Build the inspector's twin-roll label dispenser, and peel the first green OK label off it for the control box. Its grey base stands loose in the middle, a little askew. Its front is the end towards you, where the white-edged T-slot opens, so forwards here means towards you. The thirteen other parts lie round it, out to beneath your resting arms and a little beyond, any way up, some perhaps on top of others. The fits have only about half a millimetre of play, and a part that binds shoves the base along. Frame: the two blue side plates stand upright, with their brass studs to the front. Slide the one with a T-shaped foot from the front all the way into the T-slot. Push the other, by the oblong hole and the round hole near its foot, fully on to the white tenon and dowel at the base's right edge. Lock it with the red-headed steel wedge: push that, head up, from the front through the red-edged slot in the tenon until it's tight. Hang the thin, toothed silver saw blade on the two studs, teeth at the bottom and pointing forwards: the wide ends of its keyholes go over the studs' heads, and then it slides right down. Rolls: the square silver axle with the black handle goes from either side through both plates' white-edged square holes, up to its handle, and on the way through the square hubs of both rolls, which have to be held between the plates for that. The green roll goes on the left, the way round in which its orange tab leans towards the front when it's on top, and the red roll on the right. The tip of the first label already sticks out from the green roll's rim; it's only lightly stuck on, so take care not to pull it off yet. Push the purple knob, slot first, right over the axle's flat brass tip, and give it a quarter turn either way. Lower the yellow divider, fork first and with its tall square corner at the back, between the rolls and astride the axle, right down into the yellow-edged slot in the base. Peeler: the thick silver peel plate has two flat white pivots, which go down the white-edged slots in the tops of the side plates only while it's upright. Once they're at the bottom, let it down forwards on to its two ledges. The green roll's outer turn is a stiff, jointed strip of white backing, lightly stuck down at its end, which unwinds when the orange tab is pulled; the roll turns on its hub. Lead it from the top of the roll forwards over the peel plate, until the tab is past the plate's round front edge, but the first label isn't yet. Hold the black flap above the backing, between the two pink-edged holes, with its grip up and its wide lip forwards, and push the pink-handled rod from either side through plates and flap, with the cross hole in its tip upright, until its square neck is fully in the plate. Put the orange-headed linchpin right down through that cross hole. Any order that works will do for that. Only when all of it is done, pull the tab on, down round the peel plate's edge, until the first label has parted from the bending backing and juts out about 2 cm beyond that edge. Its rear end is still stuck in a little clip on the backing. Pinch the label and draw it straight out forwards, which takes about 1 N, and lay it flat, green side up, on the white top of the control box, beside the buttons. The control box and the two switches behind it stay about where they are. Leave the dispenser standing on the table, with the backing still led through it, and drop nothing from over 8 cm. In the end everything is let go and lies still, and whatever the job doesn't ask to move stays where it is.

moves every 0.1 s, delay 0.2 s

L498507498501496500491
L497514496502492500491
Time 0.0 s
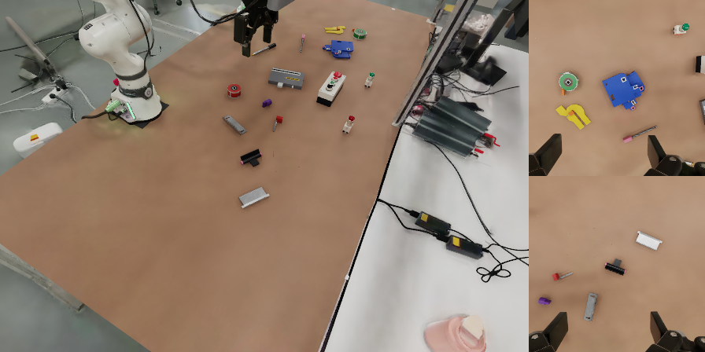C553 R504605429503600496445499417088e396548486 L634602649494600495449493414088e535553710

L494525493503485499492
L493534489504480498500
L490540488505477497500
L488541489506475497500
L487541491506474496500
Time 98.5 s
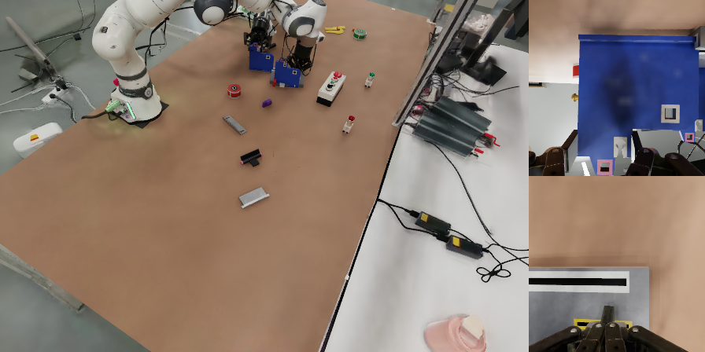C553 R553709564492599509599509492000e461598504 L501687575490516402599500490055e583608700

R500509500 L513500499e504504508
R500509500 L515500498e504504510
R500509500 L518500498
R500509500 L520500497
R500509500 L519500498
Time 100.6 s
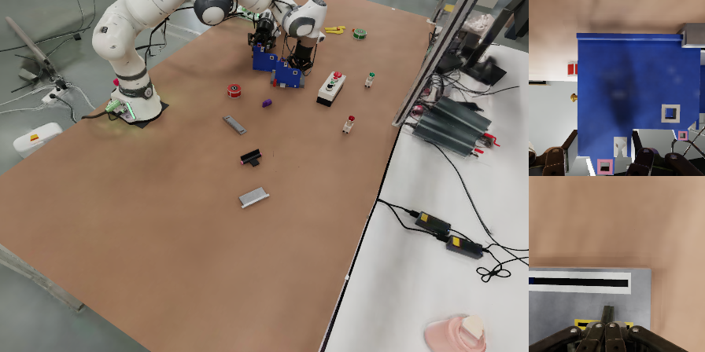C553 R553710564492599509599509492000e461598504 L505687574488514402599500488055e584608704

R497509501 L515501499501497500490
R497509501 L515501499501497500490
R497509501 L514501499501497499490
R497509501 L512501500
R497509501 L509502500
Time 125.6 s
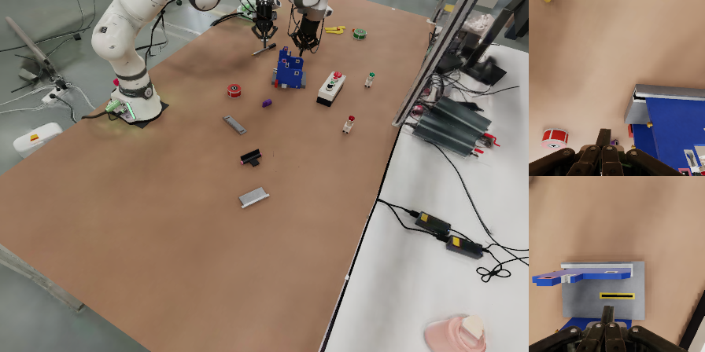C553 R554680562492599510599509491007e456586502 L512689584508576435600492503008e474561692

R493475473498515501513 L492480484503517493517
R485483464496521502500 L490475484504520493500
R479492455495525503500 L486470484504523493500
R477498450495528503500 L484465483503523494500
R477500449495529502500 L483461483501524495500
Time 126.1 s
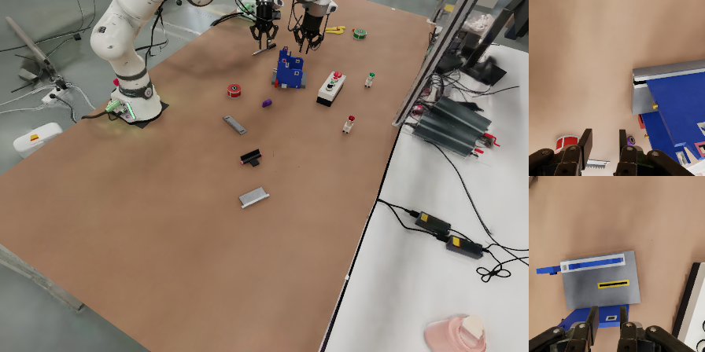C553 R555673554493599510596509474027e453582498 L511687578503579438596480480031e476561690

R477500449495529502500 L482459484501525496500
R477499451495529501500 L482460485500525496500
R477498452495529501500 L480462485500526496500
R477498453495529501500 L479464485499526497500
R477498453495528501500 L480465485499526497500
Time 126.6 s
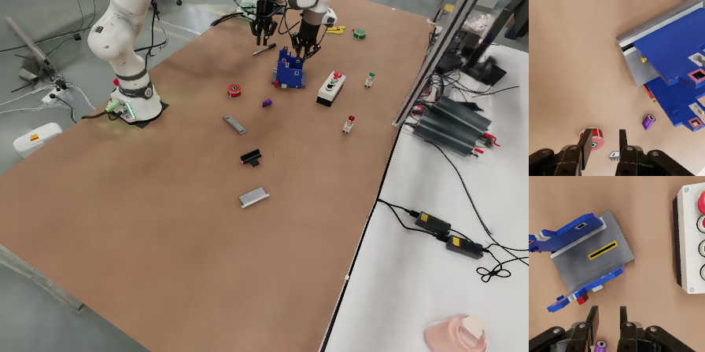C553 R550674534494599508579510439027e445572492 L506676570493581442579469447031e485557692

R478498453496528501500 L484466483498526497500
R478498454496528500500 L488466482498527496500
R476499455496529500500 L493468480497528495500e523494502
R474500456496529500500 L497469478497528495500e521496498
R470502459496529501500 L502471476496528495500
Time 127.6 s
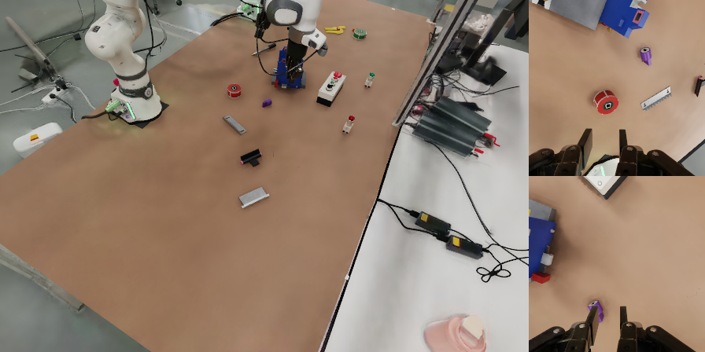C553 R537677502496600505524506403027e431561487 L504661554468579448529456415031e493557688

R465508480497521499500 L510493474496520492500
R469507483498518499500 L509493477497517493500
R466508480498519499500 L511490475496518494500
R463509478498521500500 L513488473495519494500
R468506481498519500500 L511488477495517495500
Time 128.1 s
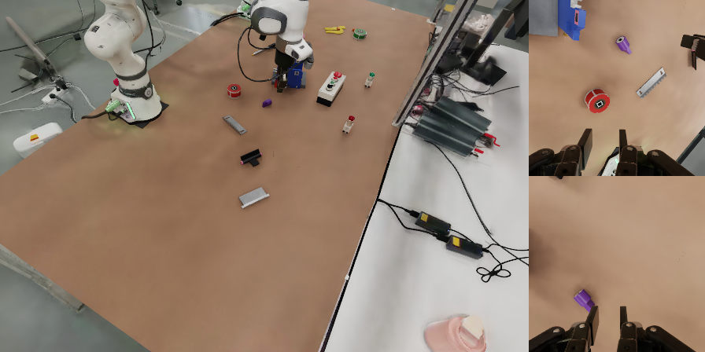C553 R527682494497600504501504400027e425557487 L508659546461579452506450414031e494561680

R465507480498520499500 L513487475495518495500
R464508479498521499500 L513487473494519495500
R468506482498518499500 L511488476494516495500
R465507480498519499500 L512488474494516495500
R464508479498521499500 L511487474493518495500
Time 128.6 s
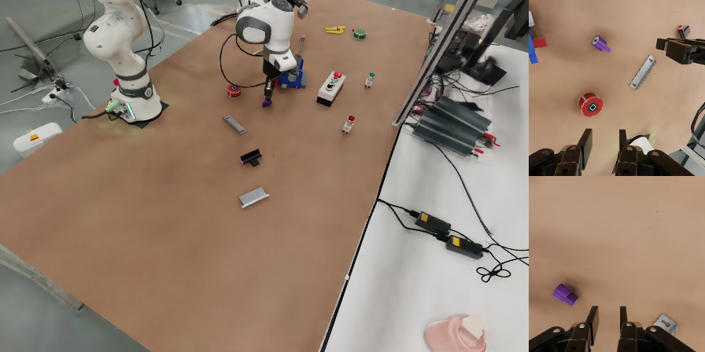C553 R516687485497600503477502403027e419554486 L512656538455577455485444419031e496566672

R469506483498518499500 L508487477494515496500e517515481
R467507481498519499500 L510486476493515497500e519517480
R465508480498521499500 L511486476493516497500
R472504485498516499500 L510487483495513497500
R472504484498516499500 L510486482495512496500
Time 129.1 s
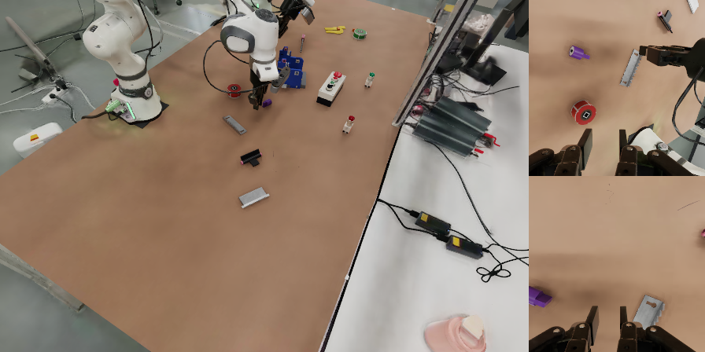C553 R505692477498600502455501411027e414552486 L515655531448575458468438429031e501572664

R473503485498516499500 L508487482495511496500
R478501489498513499500 L505487485496509497500
R479501489498512499500 L506488486496508497500
R481501491498511498500 L506488488496508498500
R482500491499511498500 L505487489497507498500
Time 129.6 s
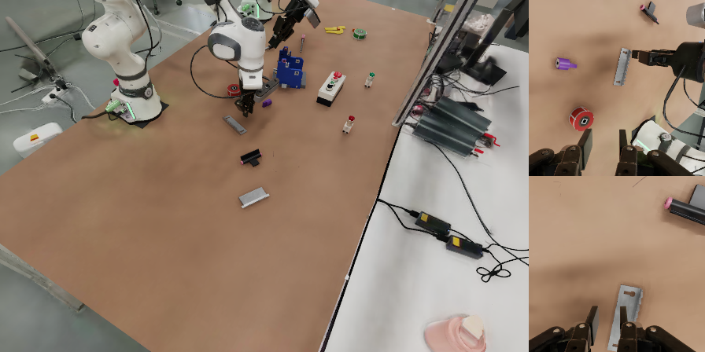C553 R497696471498600501440500420027e411551485 L518653526445574460458435437031e506578659

R483500492499510499500 L505487491497506499500
R486498493499509499500 L504487492497505499500
R488497495499507499500 L503488493498504499500
R490497496499506499500 L502488494498503499500
R490497496499506499500 L501488495498503499500
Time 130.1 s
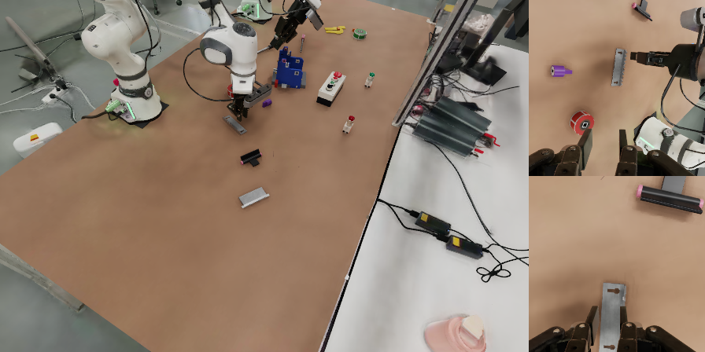C553 R492698467499600501432500427027e410551485 L520653524443573462453433442031e508581657

R490497496499506499500 L501488496
R491497497499506499500 L501488497
R493495499499504499500 L501488497
R495494500499503499500 L501488498
R497494501 L501490498
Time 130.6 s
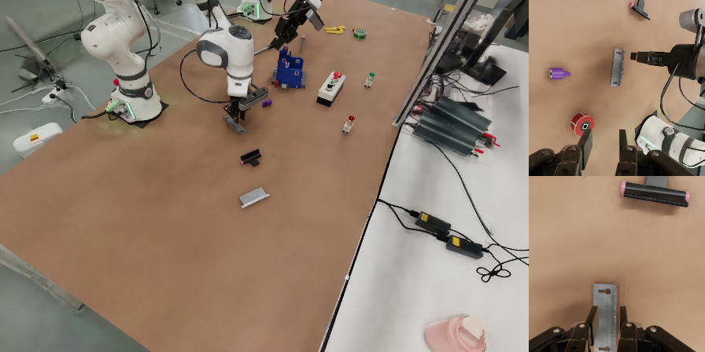C553 R489699466499600501428500431027e409551485 L520652523443573462452433443031e509582656

R497493501 L501493499
R497494501 L501497500
R497494502
R498496502
R499498502 L501501501
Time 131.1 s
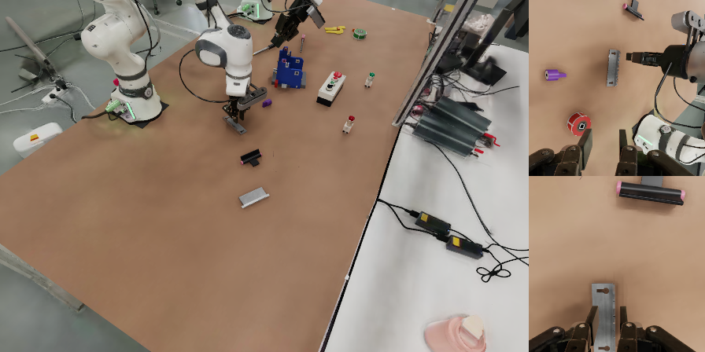C553 R489698465499600500427500432027e408550485 L520650522443572462451432445031e510582656

L501501501
R501501502
R502501502
R502501501
hold
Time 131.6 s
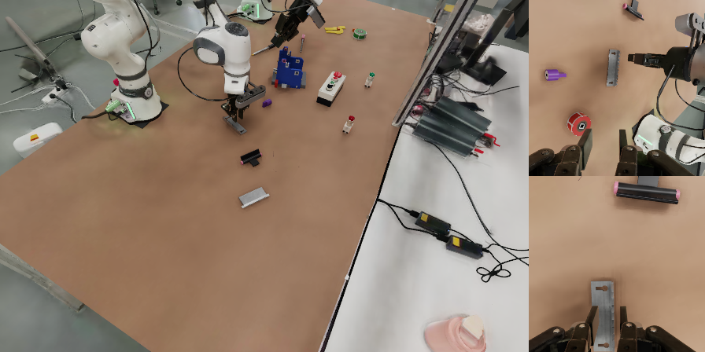C553 R488697466500600500427500432027e406550486 L520650522443572462451432445031e510582656

hold
R501501499
R501501499
R501501499
R501501499
R500510499
R499518500501500499500
R498526500
R497532501
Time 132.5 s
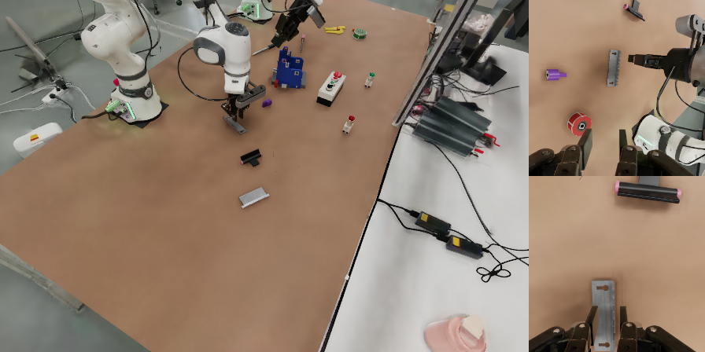C553 R488699466501600500427500432027e408550485 L520650522443573462452432444031e510582656

R497533501
R498530501501500499500
R499523500
R499519500
R499516499
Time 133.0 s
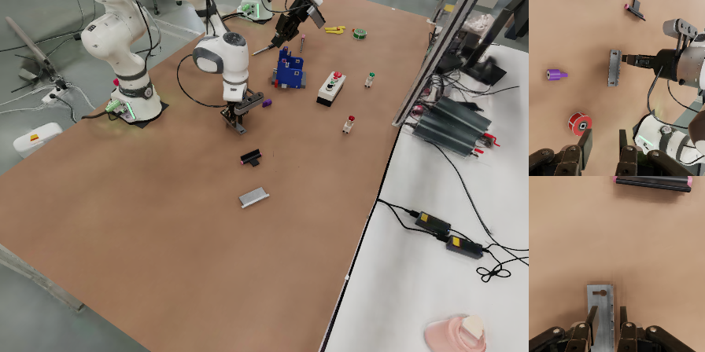C553 R488707466502600500426502432027e414552483 L520650522443573462451433444031e510582656

R499514499
R499514499
R500515500
R500513500
R500513500
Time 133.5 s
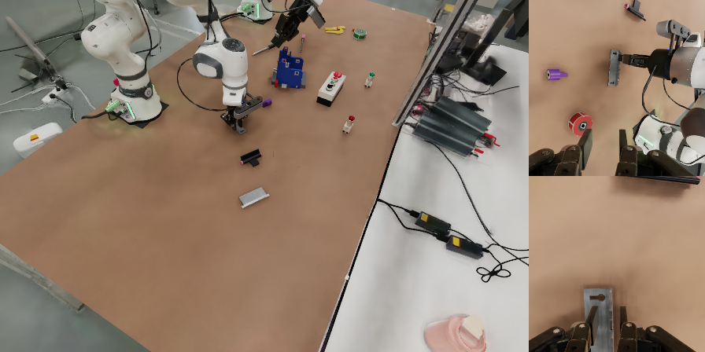C553 R488710466502600501426502433027e417554481 L520650522443573462451433444031e510582656

R500513500
R501510499
R501509499
R501507499
R502506500
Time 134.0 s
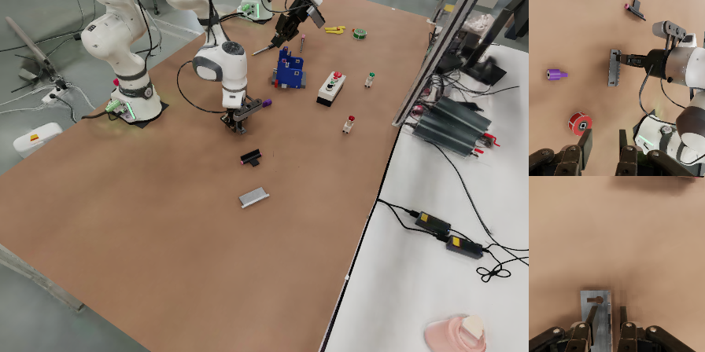C553 R487713466502600501426502433027e419555481 L520650522443573462451433444031e510582656

R502505500
R502505500
R501505500
R501504499
R502503499
R502501499
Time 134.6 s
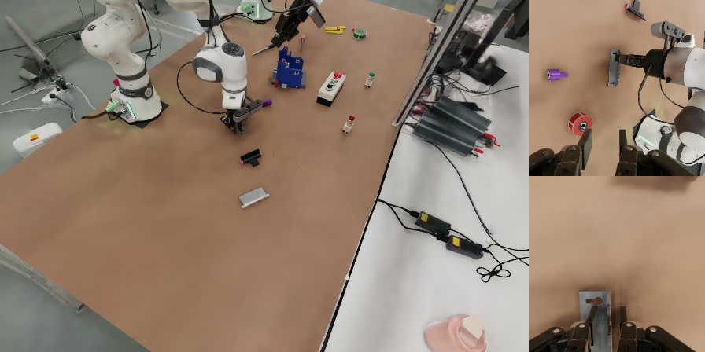C553 R487714467502600501426502433027e420555480 L520650522443573462451433444031e510582656

hold
hold
hold
hold
hold
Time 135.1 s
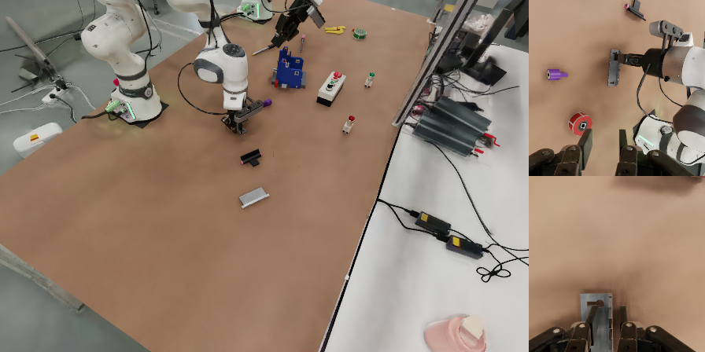C553 R488714466502600501427502432027e421556480 L520650522443573462451433444031e510582656

R499499500501500500473
R499499500501500500473
R499499500501500500475
R498500500501500500490
hold
R499500501
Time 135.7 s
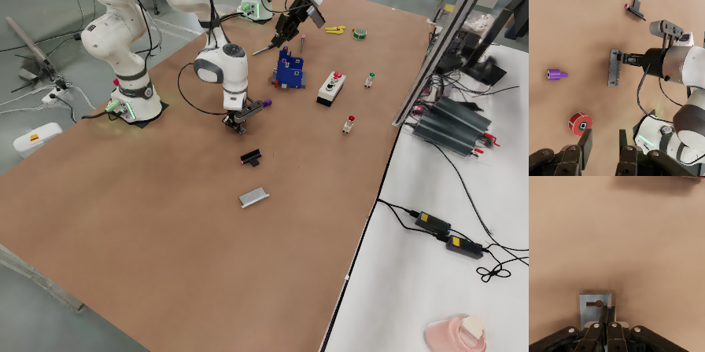C553 R488714466502600501426502432003e421556480 L520650522443573462451433444031e510582656

R499500502
R499500503
R499500502
R499500502
hold
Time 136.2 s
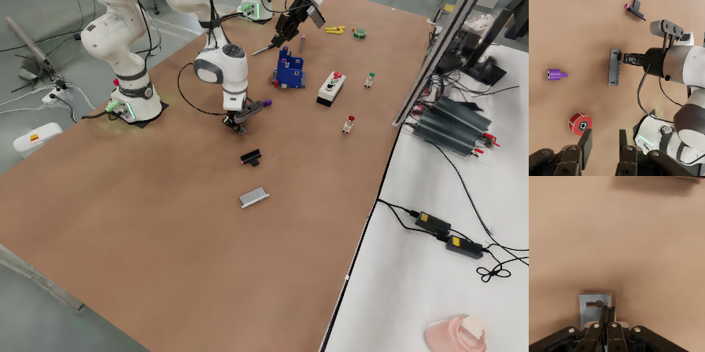C553 R488714466502600501426503432003e421556480 L520650522443573462451433444031e510582656

R498492500
R498485500
R498473500
R499461499
R501453498
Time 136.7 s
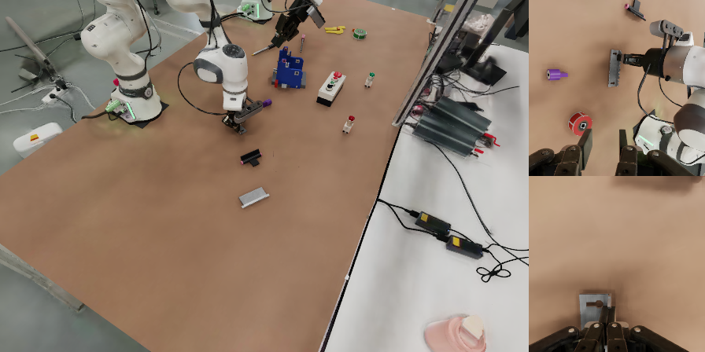C553 R487714467501600502426503432003e419555480 L520650522443573462451433444031e510582656

R501449498
R500460498
R499473499
R497485499
R496492500
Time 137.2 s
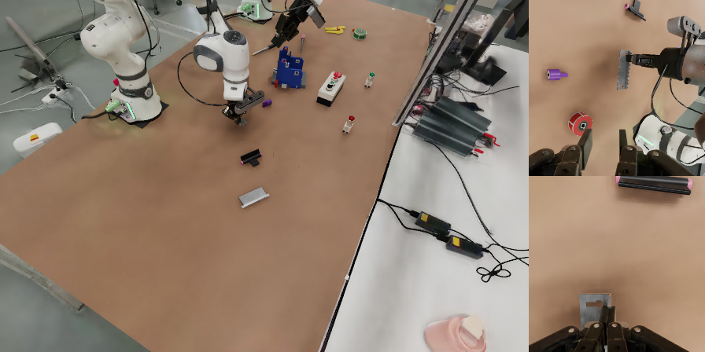C553 R489701466502600502427503432003e411551484 L520650522443573462451433444031e510582656

R496495500
R497494499
R498494499
R498494499
R498495500
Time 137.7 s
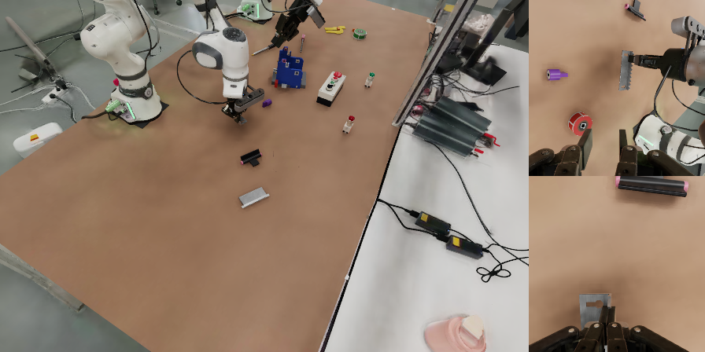C553 R488701466502600502427503432003e408550485 L520650522443573462451433444031e510582656

R498496500
R499498500
hold
hold
R501502500
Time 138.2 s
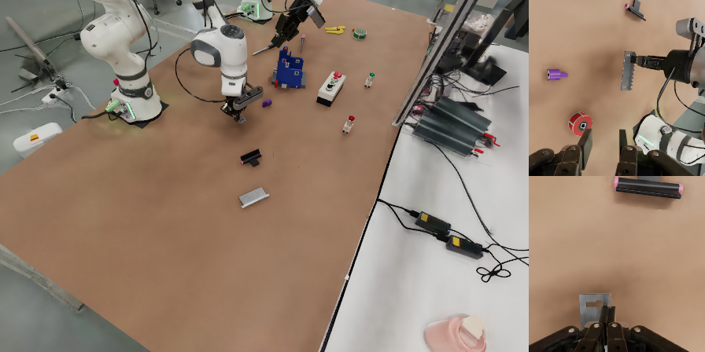C553 R487699466502600502427503432003e406550486 L520650522443573462451433444031e510582656

R501502500
R501502500
R501502500
R501502500
R501502500
R501502500
R507496507503498498497 L498502501
R513489513505497495497 L497503501501500499500
R521481521508495492497 L498503501
R527472525510494489497 L499503501
R526471523509494489497 L501502500
R526468525510493488497 L502502500
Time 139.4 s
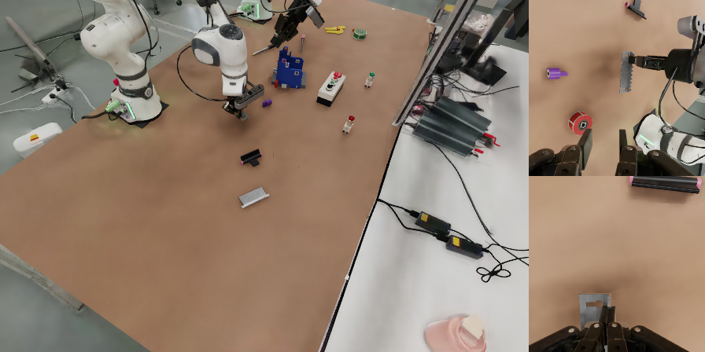C553 R491697471508599510429513431003e405550487 L519650522443573463451433444031e509582656

R526466528510493487497 L502502500
R525468527510493488497 L501502500
R526467528510494487497
R527466529510494486497
R526469527510494487497
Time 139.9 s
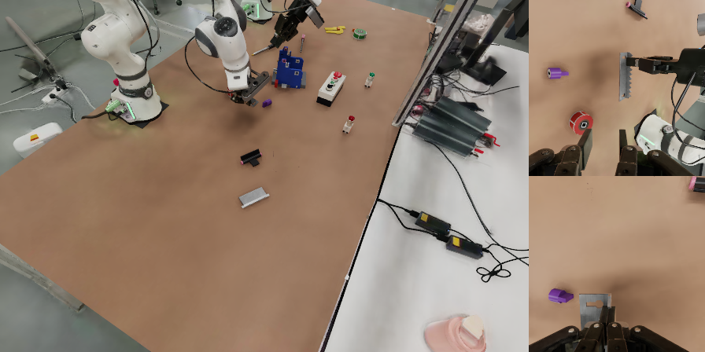C553 R500687481522594525438534429003e401549489 L519650522443574463451434444031e509582656

R526468527510494487497 L500500499
R527467527510494486497
R524471522508495488497
R524471522509496487497
R523472522509496487497
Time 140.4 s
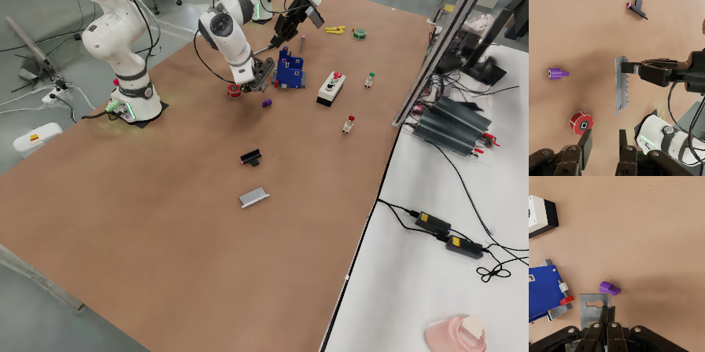C553 R510676492535585540451553431003e399548491 L519651522444574463451434444031e509582656

R518477516507497490497
R516479513506497491497
R515480512505498492497
R515481511505498492497
R513483510504498493497
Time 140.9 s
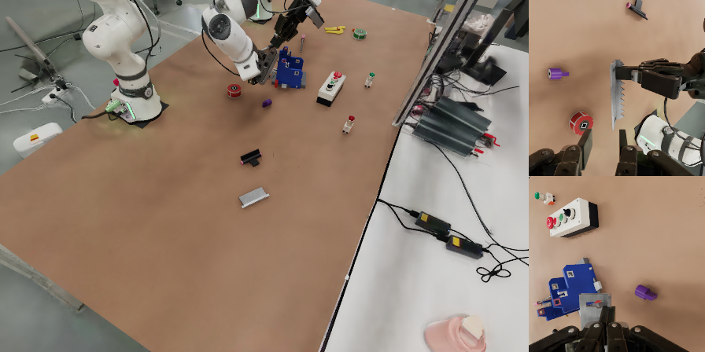C553 R516669500543575550462565435003e398548491 L519651522444574463451434444031e509582656

R511485508504498494497
R510488506503499495497
R509489504503500496497
R507492502502500497497
R507492502502500497497
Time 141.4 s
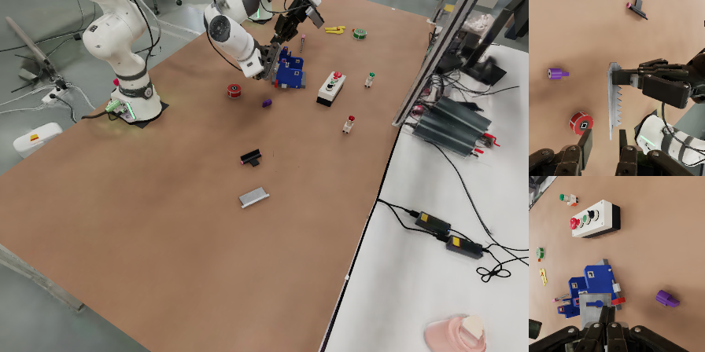C553 R520665504547569554468571437003e398548491 L519651522444574463451434444031e509582656

R507492503502500497497
R507492503502499497497
R506494501
R505495500
R504497498
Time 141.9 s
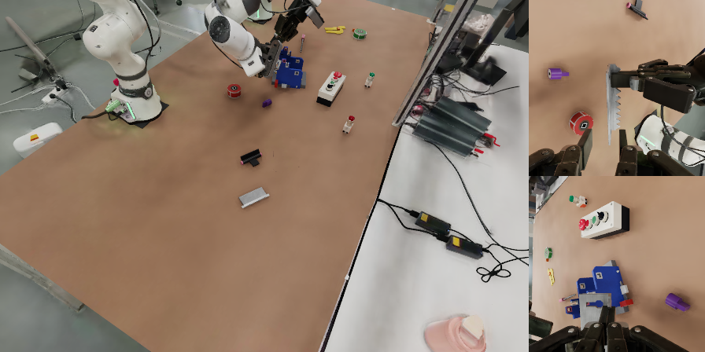C553 R521663506549567556471573438003e398548491 L519651522444574463451434444031e509582656

R503498498
R503498498
R503498497
R503498498
R502499499
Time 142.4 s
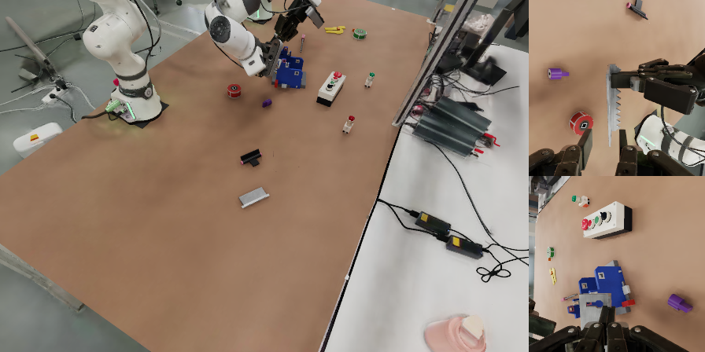C553 R521662506549566556472574438003e398548491 L519651522444574463451434444031e509582656

hold
hold
hold
hold
hold
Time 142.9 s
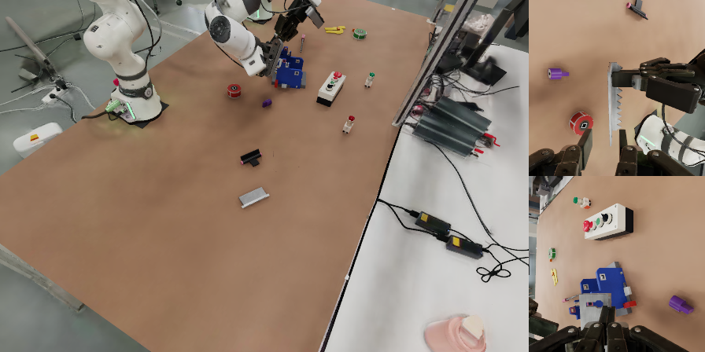C553 R522662505549566557472574439003e398548491 L519651522444574463451434444031e509582656

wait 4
L495505497499498499500
L489510494498497499500
L484516492498497499500
L481519493
L482518493
L485515493
L490509494499498503500
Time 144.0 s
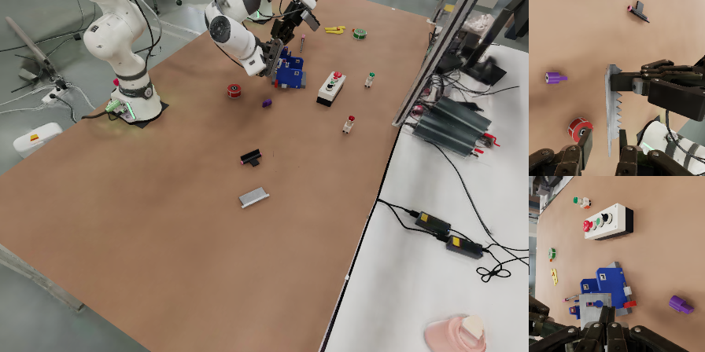C553 R522662505549566557472574439003e398548491 L516656520447576461449435443031e506583655

L491506494498498504500
L490504493498498504500
L490503493498499504500
L489503493498499504500
L489504492498499504500
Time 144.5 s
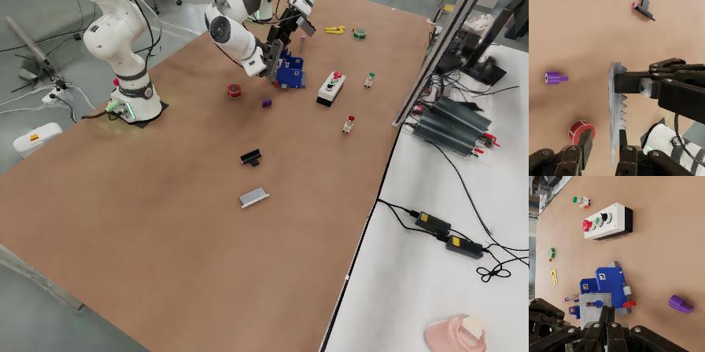C553 R522662505549566557472574439003e398548491 L514660519448576462449436442031e505585654

L490502491498499504500
L491502491497499504500
L491501491497499504500
L492500492497499504500
L493498493498499504500
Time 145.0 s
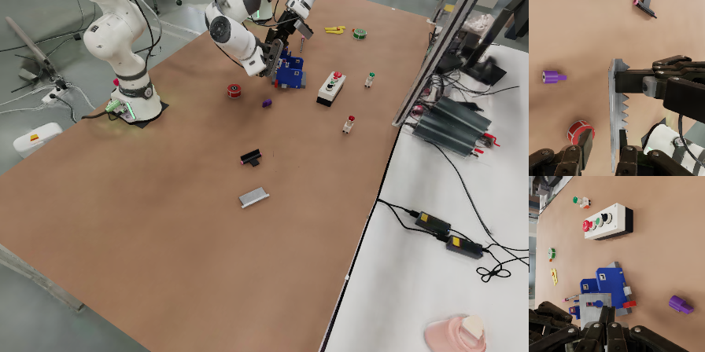C553 R522662505549566557472574439003e398548491 L512662518448576462449436442031e504586653

L494497493498499504500
L494496494498499504500
L494497494498499504500
L495497494498499504500
L496498495498499503500
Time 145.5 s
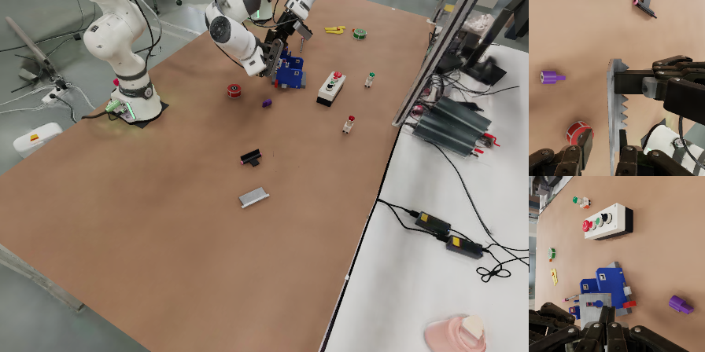C553 R522662505549566557472574439003e398548491 L511662517448576461450436442031e504587653

L498499497
L499499498
hold
hold
hold
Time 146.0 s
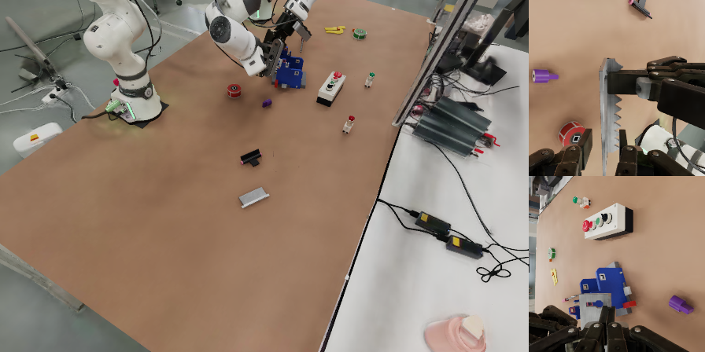C553 R522662505549566557472574439003e398548491 L510662516446574460452434442031e504587653

hold
hold
hold
hold
L500499501500501500469
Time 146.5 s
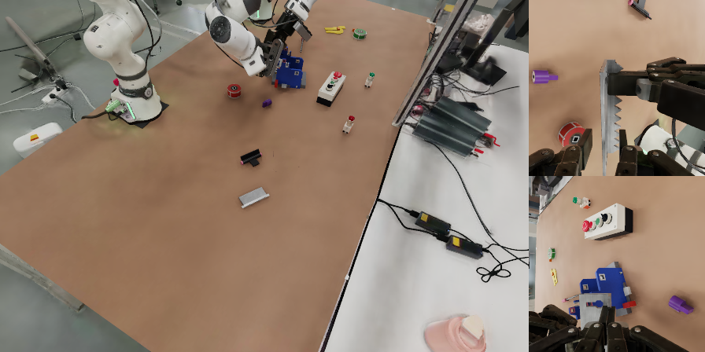C553 R522662505549566557472574439003e398548491 L510662516446574459452434442031e504587653

L500499501500501500469
L500499501500500500470
L500500501500500500486
hold
hold
